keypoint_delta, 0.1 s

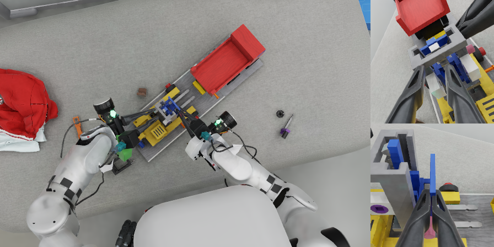R -1 915 111, -63 26 74, 76 -1 65, 4. L -68 887 96, 84 28 46, 33 41 -85, 18. Camera 1023, 1 100 9, 100 -1 0

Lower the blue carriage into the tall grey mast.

R500503500504500503497500497 L500500500498498504501502496
